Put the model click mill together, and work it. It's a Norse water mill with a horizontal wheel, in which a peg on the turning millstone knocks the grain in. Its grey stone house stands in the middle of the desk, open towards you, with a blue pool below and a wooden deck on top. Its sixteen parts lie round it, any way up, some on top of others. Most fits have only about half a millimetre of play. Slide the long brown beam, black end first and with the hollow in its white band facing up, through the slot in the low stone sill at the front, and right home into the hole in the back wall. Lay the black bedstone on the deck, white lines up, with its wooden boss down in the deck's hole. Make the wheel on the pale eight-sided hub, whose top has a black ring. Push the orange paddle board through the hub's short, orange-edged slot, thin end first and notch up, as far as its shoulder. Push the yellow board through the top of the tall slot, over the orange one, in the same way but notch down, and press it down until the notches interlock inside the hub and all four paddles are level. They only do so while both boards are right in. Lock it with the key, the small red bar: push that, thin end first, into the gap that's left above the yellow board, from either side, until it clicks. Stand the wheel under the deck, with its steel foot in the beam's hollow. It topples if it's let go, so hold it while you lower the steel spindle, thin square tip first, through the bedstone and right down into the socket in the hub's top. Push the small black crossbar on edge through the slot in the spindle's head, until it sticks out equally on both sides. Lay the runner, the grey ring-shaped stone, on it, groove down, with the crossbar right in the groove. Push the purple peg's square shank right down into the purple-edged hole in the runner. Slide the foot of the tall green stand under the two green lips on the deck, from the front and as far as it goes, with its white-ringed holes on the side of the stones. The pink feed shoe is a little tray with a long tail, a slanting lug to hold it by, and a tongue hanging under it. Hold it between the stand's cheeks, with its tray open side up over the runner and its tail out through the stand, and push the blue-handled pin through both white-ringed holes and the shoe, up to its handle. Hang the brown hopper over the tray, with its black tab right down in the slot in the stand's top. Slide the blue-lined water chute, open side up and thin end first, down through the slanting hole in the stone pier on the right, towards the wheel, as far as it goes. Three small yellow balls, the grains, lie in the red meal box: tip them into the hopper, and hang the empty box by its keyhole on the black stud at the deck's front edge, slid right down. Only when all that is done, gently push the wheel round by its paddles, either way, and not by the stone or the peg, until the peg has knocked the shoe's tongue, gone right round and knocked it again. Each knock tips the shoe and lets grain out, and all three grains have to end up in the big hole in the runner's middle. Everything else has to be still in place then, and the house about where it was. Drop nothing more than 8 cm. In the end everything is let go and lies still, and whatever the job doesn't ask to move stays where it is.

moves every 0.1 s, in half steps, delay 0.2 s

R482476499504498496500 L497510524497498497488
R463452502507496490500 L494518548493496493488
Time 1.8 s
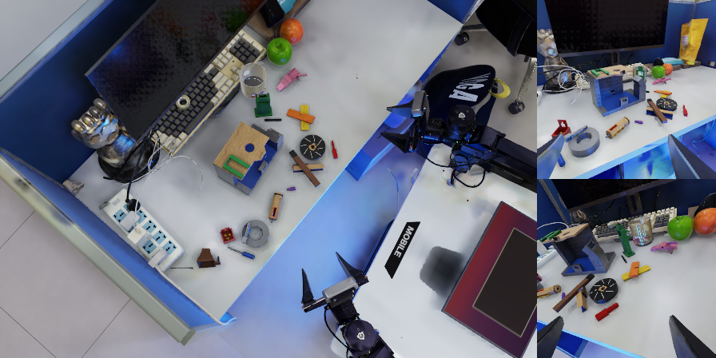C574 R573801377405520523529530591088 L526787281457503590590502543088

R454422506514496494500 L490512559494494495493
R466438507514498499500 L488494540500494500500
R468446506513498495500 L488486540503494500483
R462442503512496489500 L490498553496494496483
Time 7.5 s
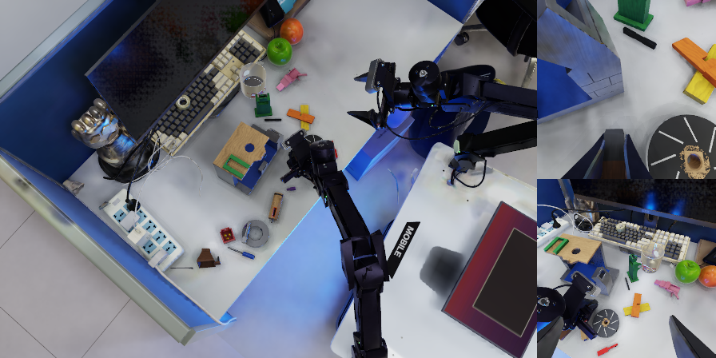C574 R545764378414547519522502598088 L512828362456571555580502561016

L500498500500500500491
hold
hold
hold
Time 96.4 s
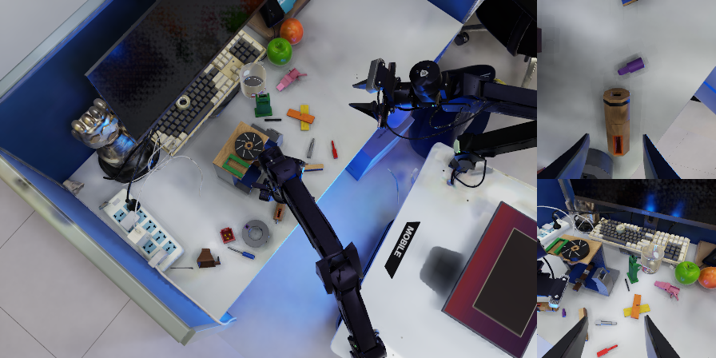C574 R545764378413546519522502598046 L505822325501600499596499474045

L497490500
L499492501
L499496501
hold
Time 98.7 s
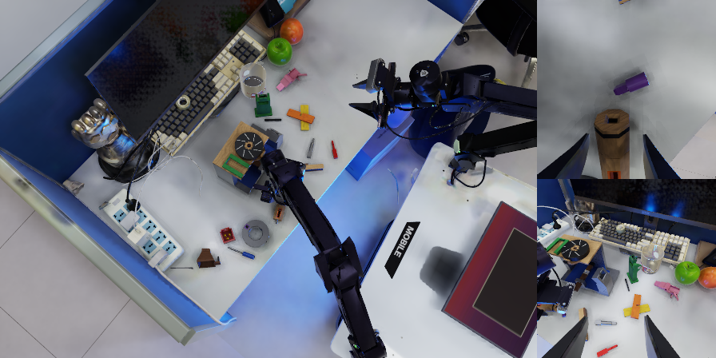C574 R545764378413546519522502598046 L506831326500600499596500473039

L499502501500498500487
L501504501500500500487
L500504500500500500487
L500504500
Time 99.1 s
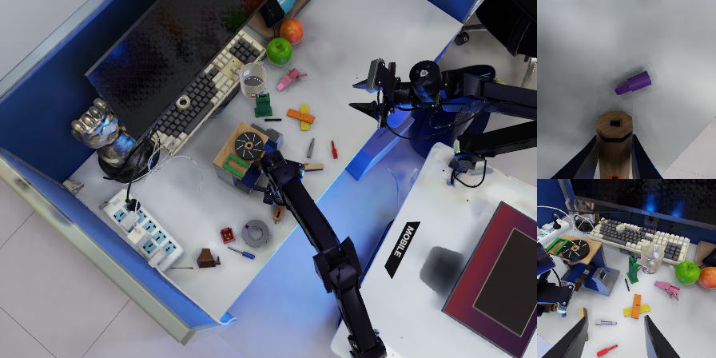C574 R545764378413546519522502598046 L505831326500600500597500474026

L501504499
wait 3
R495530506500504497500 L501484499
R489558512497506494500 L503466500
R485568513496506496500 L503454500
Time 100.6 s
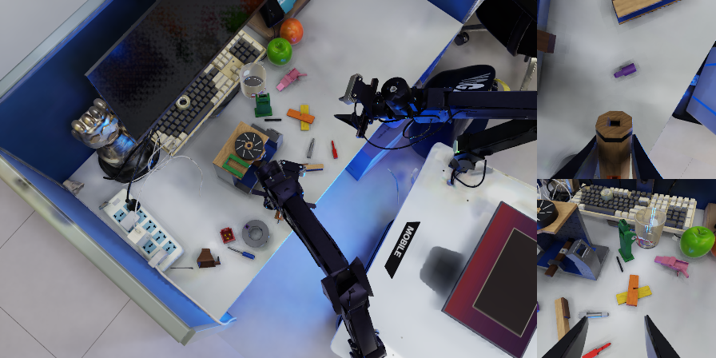C574 R540792382420556523530504595046 L507819325506598520597499475026

R484562515498510496500 L502462510532502494490
R484560515497510497500 L502464510532502494490
R482562516497510497500 L503464508532502494490
R484560515497508497500 L505464510532502494490
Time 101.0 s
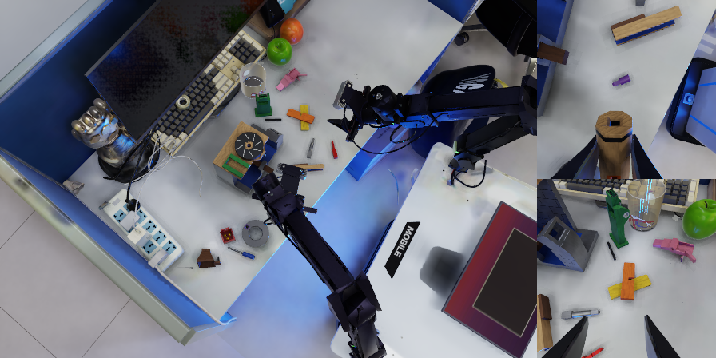C574 R537806385424560526535504594046 L508814325511592538597499475026

R480558517497508497500 L502462510534500493490
R473560518499508499500 L503460511536500493490
R473554518500506500500 L502462510534500493490
R482522514 L505458510536502493490
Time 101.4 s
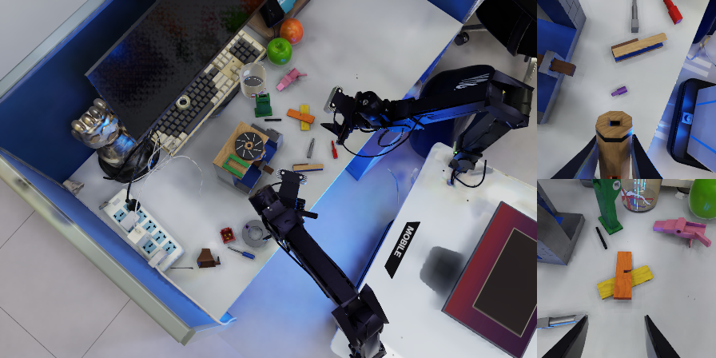C574 R534819387428564527539505592046 L509810324515583554597498475026

R490498508 L506454508543502491490
R495492506 L506448508546502491490
R499496504 L505444510549502491490
R499498504 L506444508549502491490
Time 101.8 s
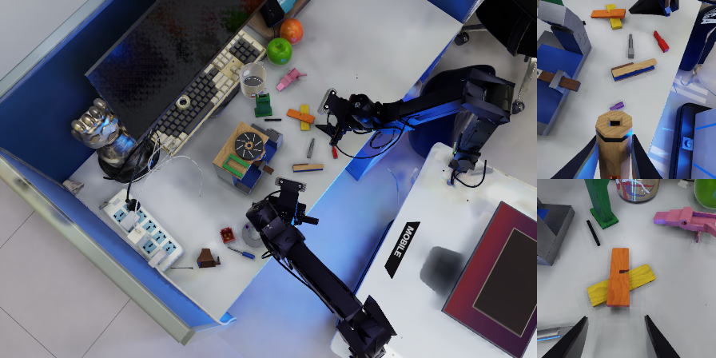C574 R532824388428564528540505591046 L510805324520568570597497475026

R497498503 L506442508549502491490
L507440507549502491490
L507438504548502492490
L507436504546502491490
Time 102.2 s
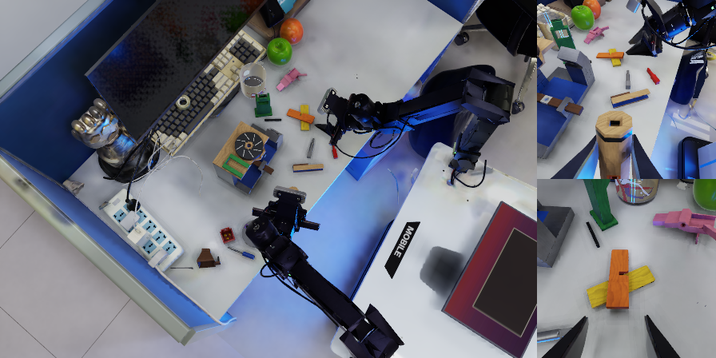C574 R531824389428564528541505591046 L511798324523545586597496476026

L506440503542502492490
L504450501532502497490
L501458501525502499490
L503466500521502498490
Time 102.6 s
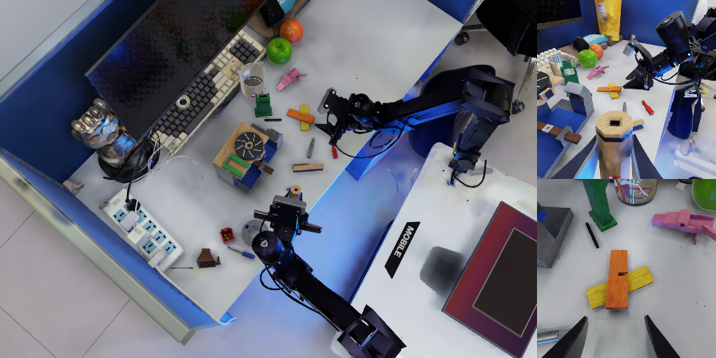C574 R531824389428564529541505591046 L513791324525521595597496475026

L503470500518502498490
L503472500517502499490
L503474500516500501490
L503474500514500499490
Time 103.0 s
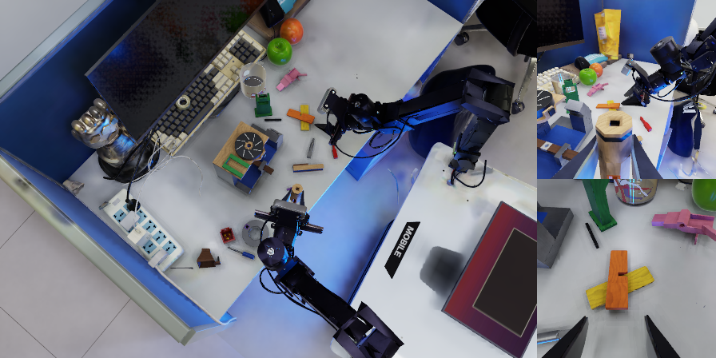C574 R531824389428564529541505591046 L513786324526509596597496474026

L500476500513500501490
L500484500507500501490
L500490500
L499492501
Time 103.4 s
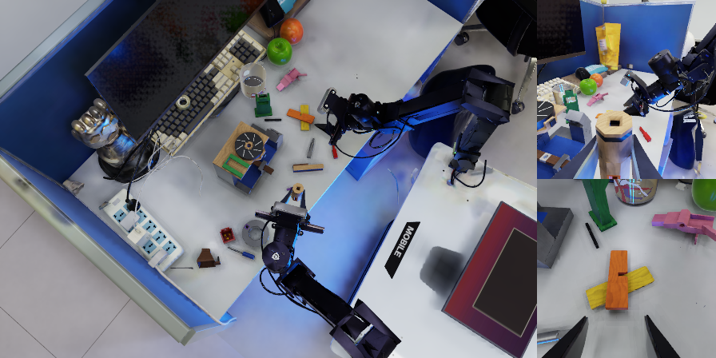C574 R531824389428564529541505591046 L514783324526502597597496474026

L499492501
L499492501
L497492500
L497492500
L500494500
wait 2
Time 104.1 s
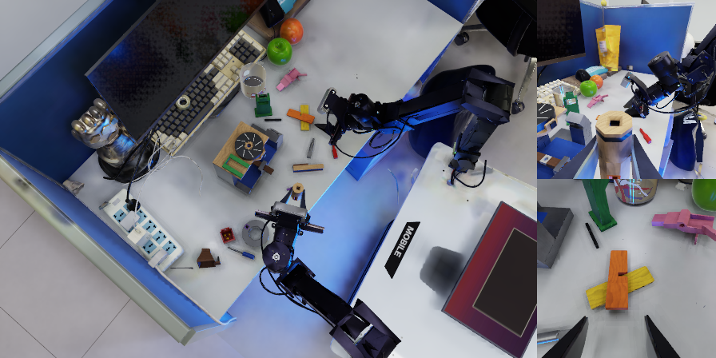C574 R531824389428564529541505591046 L514782324526501597597496474026

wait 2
R487510502
R478518504
R480516504
R482512505500498500500
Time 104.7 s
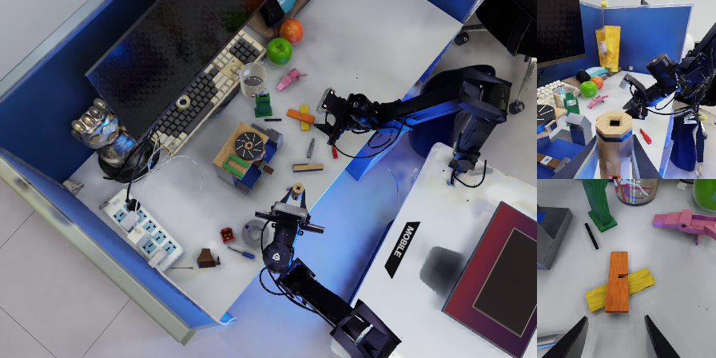C574 R530825389428564529541505591046 L514782324526501597597497474026

R483510506
R486510504
R489510501
R492508500
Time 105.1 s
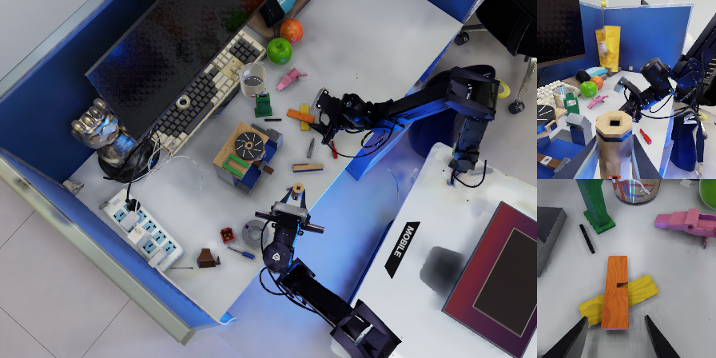C574 R527828391429564529542505591046 L514782324526501597597497474026

R492506500
R489506501
R489508501
R493506499
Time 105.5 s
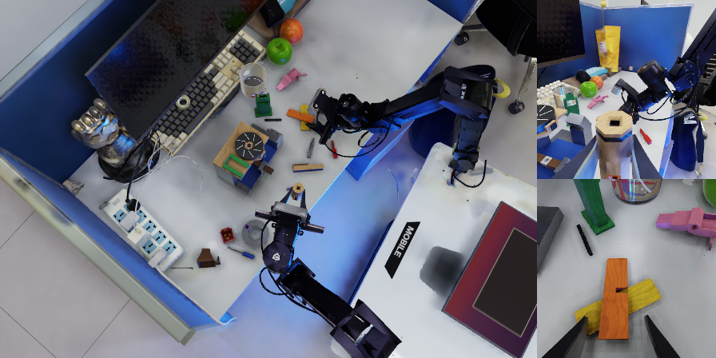C574 R525830391429564529542505591046 L514782324526501597597497474026

hold
R500498497500496500463
R500500497500496500463
R500500497500498500478
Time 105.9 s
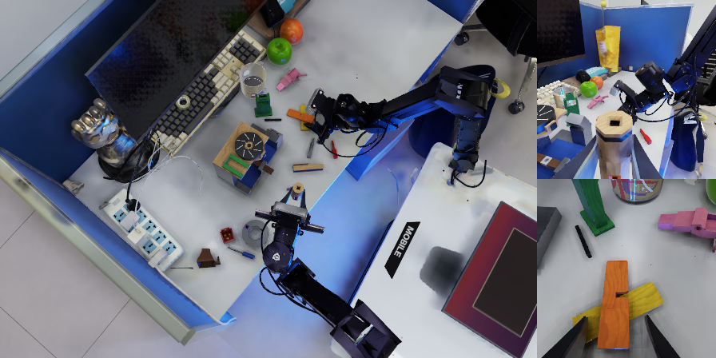C574 R524831392429564529542505591040 L514782324526501597597497474026

R500500497500498500488
R500500497500498500488
R500500497500500500488
hold
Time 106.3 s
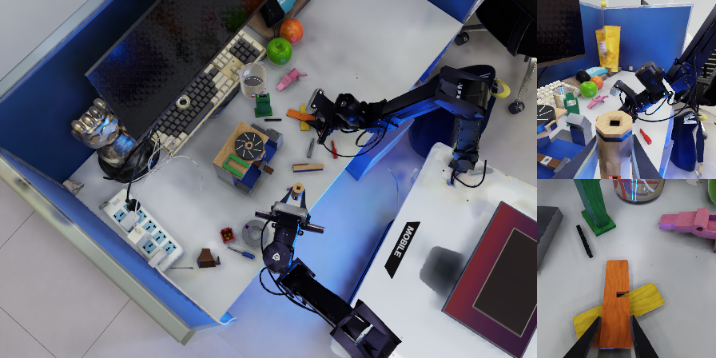C574 R524831392428564528541505591023 L514782324526501597597497474026

hold
hold
hold
R500480497
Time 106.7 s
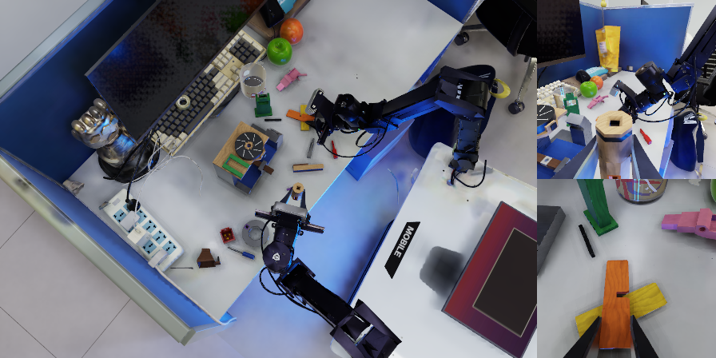C574 R524831391428564528540505591023 L514782324526501597597497474026

R500460492500500500490
R498450482509490505490
R497456476520482510490
R499466472528476514490
R493464472529474518490
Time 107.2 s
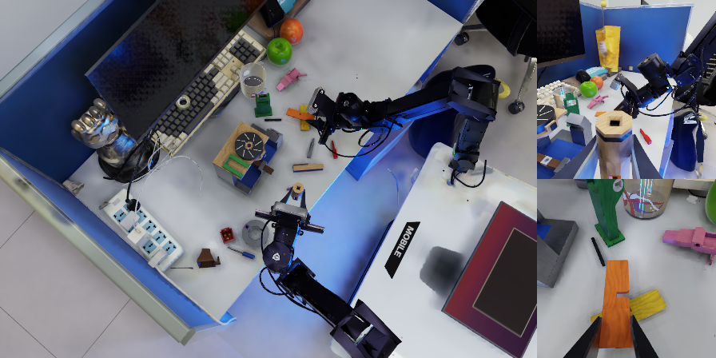C574 R524824389426561527537503593023 L514782324526501597597497474026

R490464472531472520490
R489466471531472520490
R490468472531472520490
R490468472531472520490
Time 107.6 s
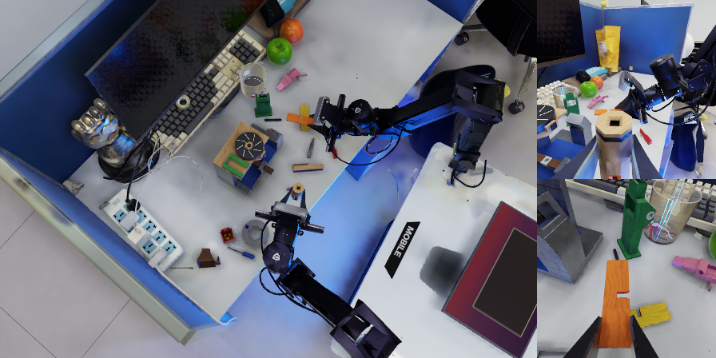C574 R524819384416549525523488597023 L514782324526501597597497474026

R492472474529472518490
R493474472529472518490
R494474473532472518490
R495474476532472518490
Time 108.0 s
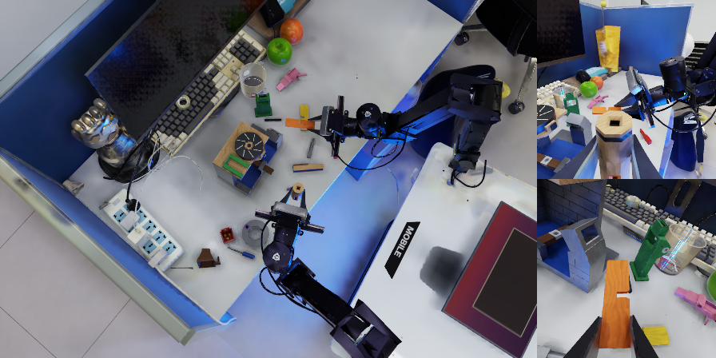C574 R523814379408535518509472596023 L514782324526501597597497474026

R495474476531472520490
R494476473531472520490
R496476472531472520490
R496476472531472520490
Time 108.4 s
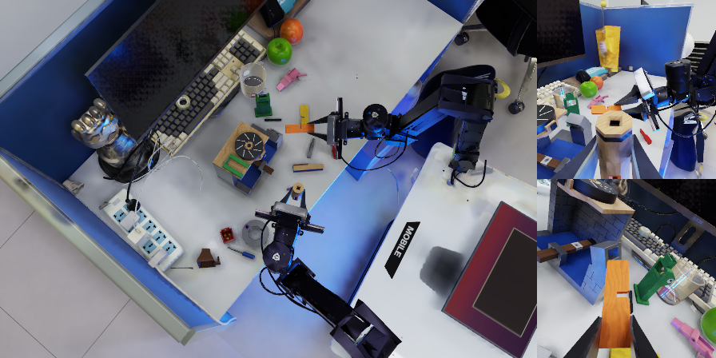C574 R522810375403522508497455589023 L514782324526501597597497474026

R497476473531472520490
R497476473532472518490
R499478472532472518490
R497480470532472518490
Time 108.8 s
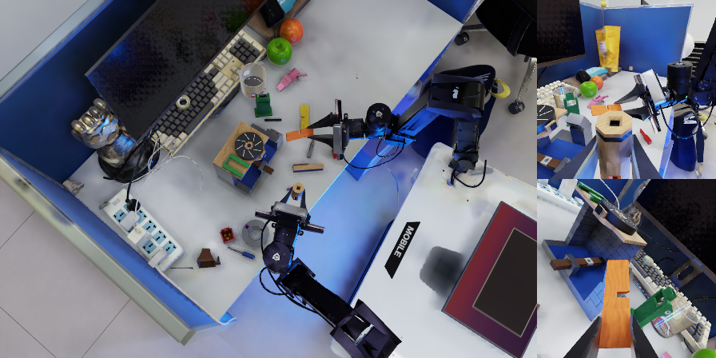C574 R521806371401510494489438577023 L514782324526501597597497474026

R497480470529472518490
R499480472529474518490
R500480470532474518490
R500482470532472518490
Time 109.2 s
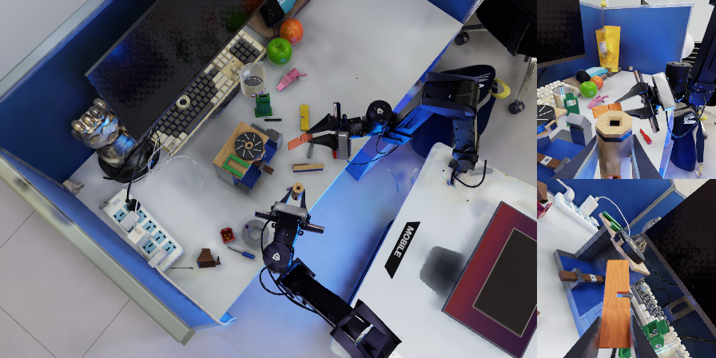C574 R521803366402502478485423562023 L514782324526501597597497474026

R500484470531472517490
R500486470529472516490
R498484469531472517490
R500486470530474514490
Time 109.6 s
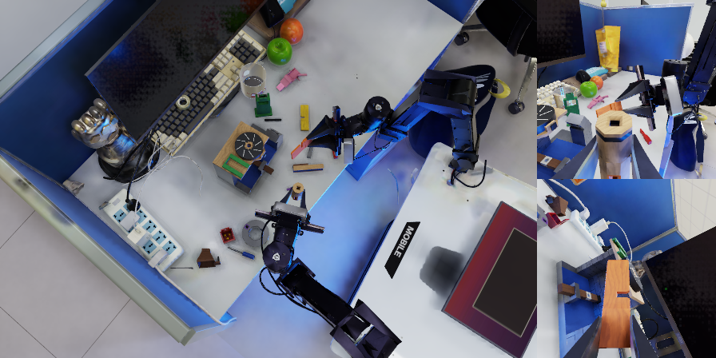C574 R520798361408496462486411543023 L514782324526501597597497474026

R501488466530474514490
R501486463529472516490
R499482459529472516490
R501482457529472516490
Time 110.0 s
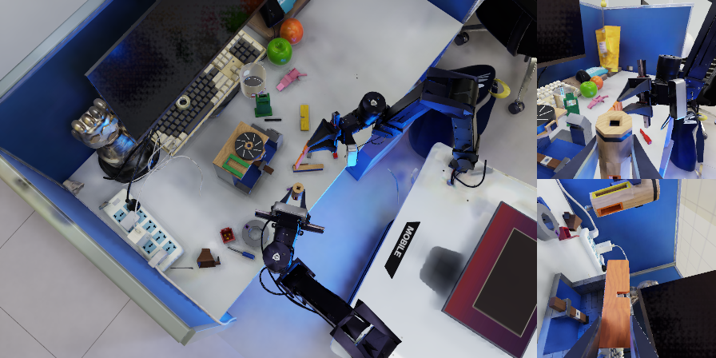C574 R520795355416495446491403523023 L514782324526501597597497474026

R500488465523480510490
R499496472514488505490
R498498479507494501490
R498498482504496501490
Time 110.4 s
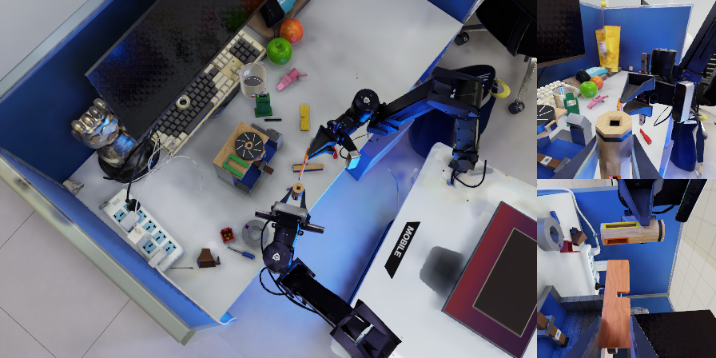C574 R519792348425498434498400506023 L514782324526501597597497474026

R496496486504496501490
R495494487504496501490
R495494485504496501490
R497498489
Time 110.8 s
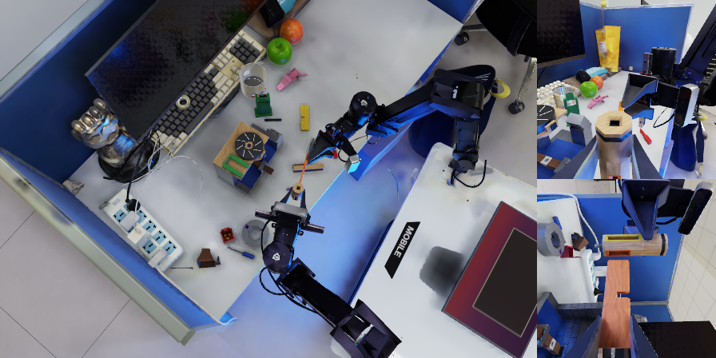C574 R519791345427499431499400503023 L514782324526501597597497474026

R498500496
hold
hold
hold
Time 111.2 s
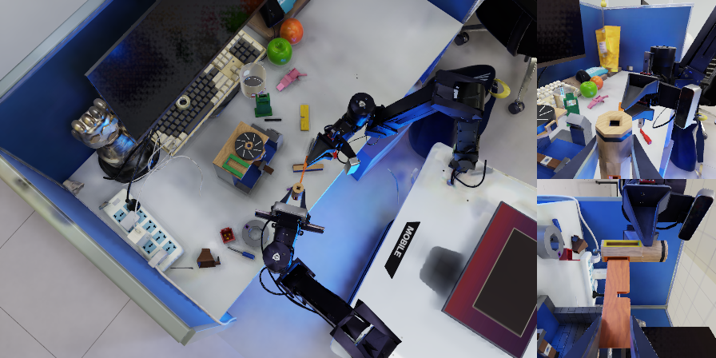C574 R518791343428499430500400501023 L514782324526501597597497474026

R499502504
R499504504497500497490
R499504504
R500504503
hold
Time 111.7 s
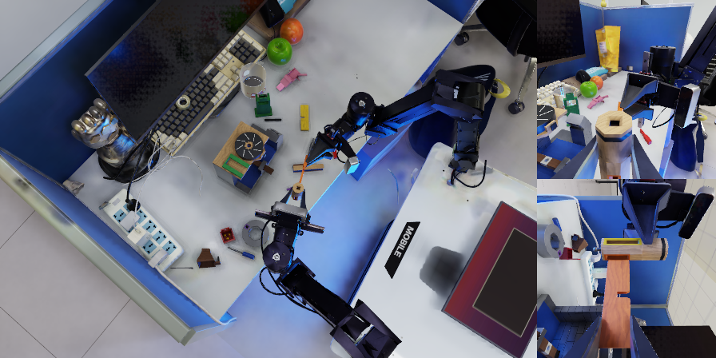C574 R518791344428500431499400501023 L514782324526501597597497474026

hold
hold
hold
hold
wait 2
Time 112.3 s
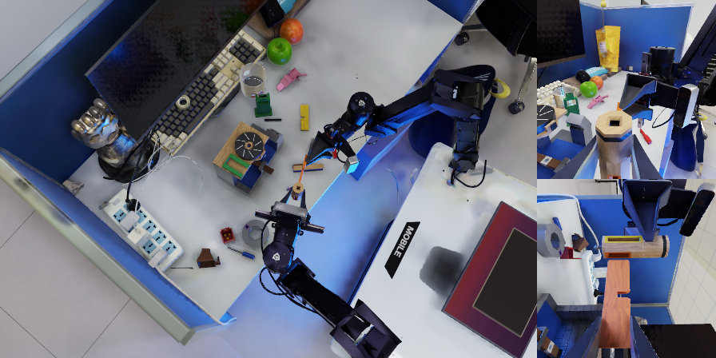C574 R518791344428500431499400502023 L514782324526501597597497474026

R500500494
R499500489501498501490
R499502486
R498502487
R498500490
R497500489
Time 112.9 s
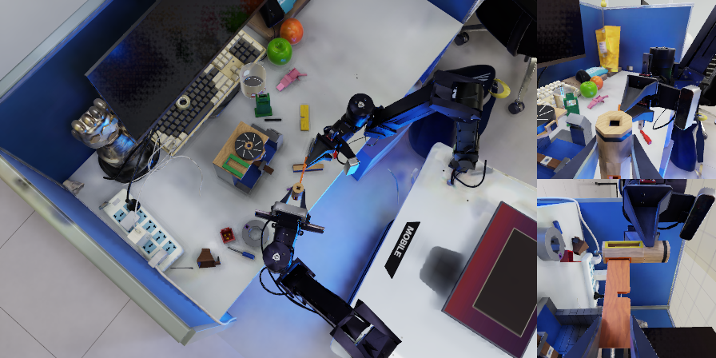C574 R518791342429500430499400502023 L514782324526501597597497474026

R499500486500498500490
R502502483501494499490
R502502486501494499490
R500502492500498500490
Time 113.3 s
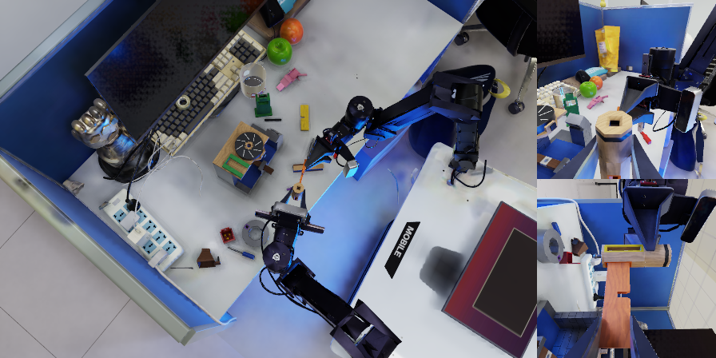C574 R518791341429499430499400502023 L514782324526501596596497474026

R498500493501504501490
R498500493
R501500496
hold
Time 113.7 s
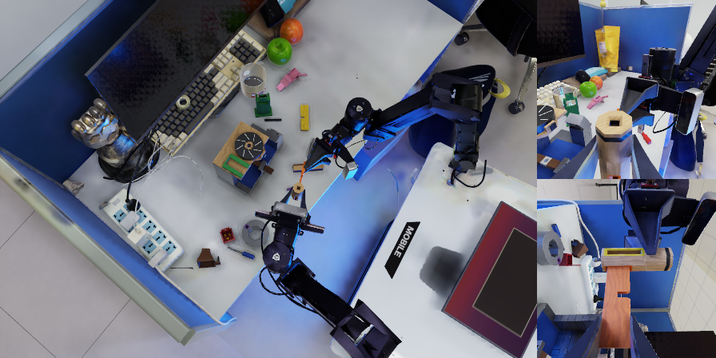C574 R517791340429500430499400502023 L514782324526501597596497474026

hold
R498500485503496500490
R494502471501492499490
R492502461501494499490
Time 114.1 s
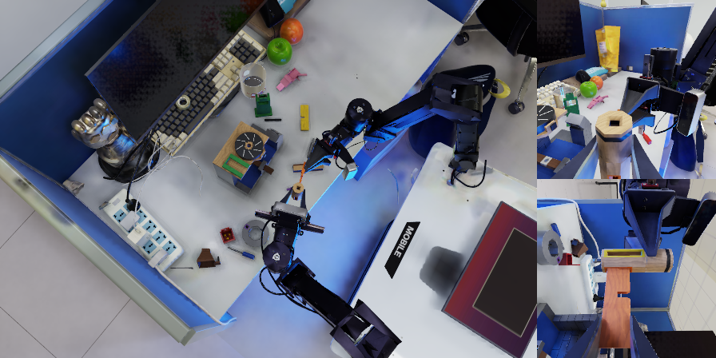C574 R517791339429500430499400501023 L514782324526501597597497474026

R491502459
R496502472
R496502475
R496502472
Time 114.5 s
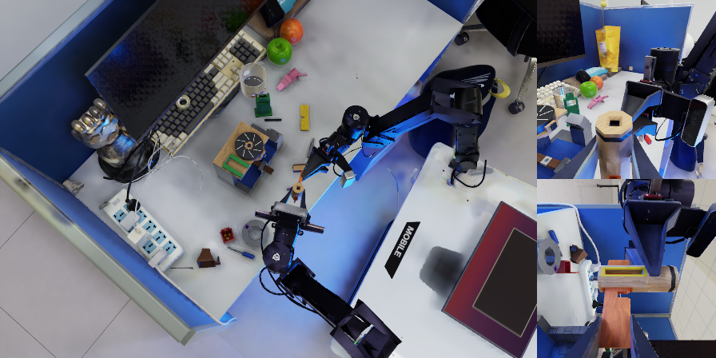C574 R515791333429500429499400501023 L514782324526501597597497474026

R496502475
R496504480
R498502482
R501502482499496499490
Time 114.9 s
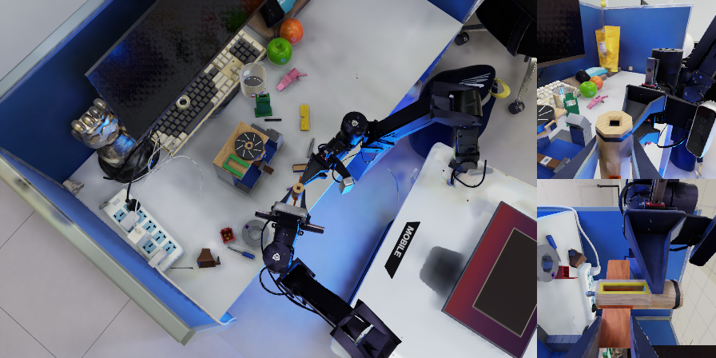C574 R514791329429501429499400501023 L514782324526501597597497474026

R503502481499492499490
R506502481499492499490
R508502483499492499490 L504500501
R508502488499494499490 L504500501
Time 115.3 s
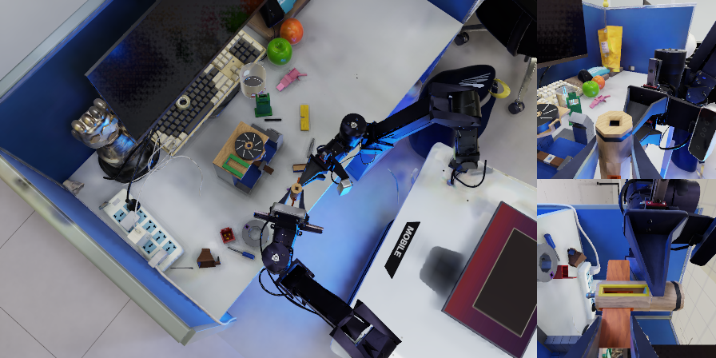C574 R513791329428501430499400501023 L513782324525501597597497475026

R505500494500496500490 L504500501
R506500500500500500490 L504500501
R504500501 L504500501
hold
hold
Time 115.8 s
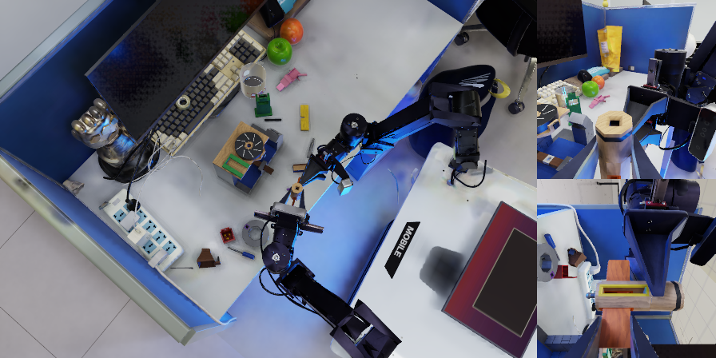C574 R514791329428500430499400501023 L513782324525501597597497475026

hold
hold
R501500499500498500522
R500500497500500500522
R500500497500500500515
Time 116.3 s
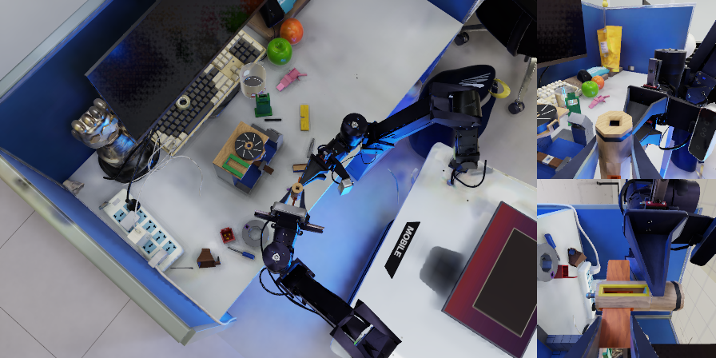C574 R514791329428500430499400501026 L513782324525501597597497475026

L493500499
L493500499
L496500499
hold
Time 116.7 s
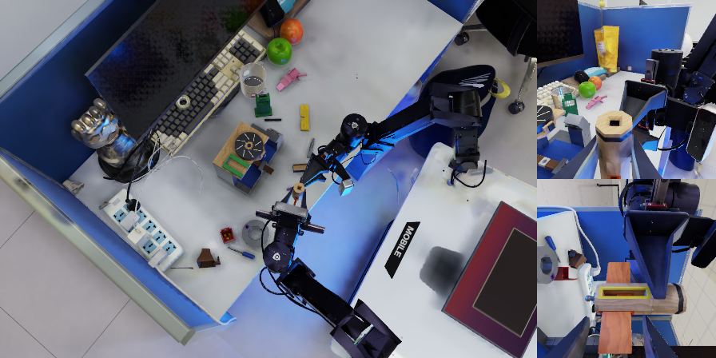C574 R514791329429500430498400501044 L514782324527501596596497473026

R515500516
R531500528
R539496535
R539494538
R533496530500498500500
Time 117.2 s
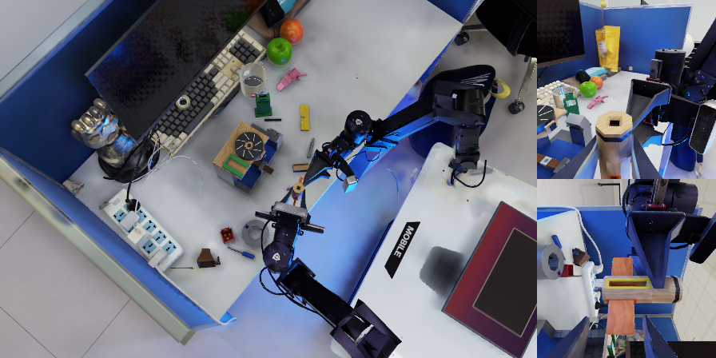C574 R518792332428501430497400501044 L514782324526501597596497474026

R527496524
R519498520501498496500
R516502518502500491500
R513504515502502491500
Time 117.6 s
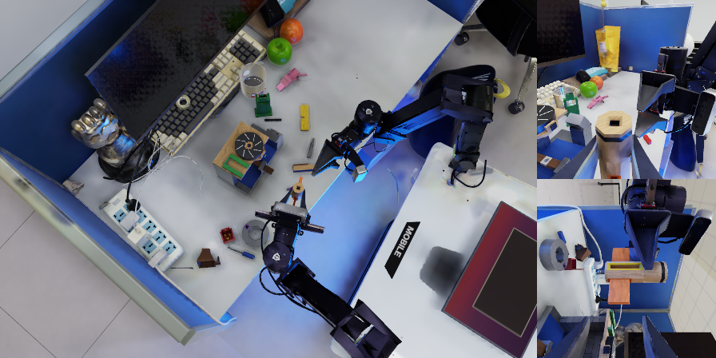C574 R523791338428501430497400501044 L514782324526501597597497474026

R512506511502502491500
R509504511502500491500
R508504510502500491500
R509504508501500493500
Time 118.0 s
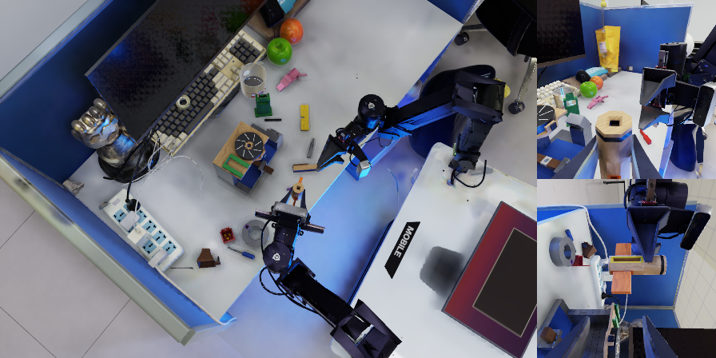C574 R526791341428506431492400499044 L514782324526501597597497474026

R507502507501500496500
R506500508503500494500
R508500510503502494500
R508500510501500493500
